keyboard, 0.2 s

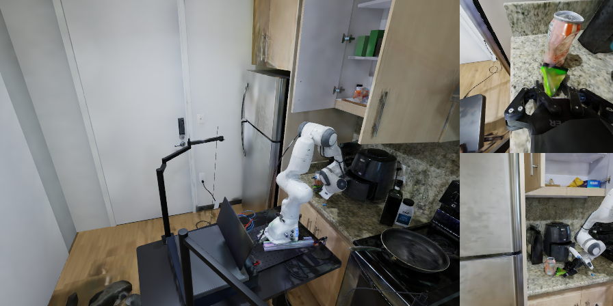R 683 995 1528, -6 63 77, 100 1 7, 57. Camera 1013, 0 41 91, 100 0 0

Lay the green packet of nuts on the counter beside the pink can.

> x41
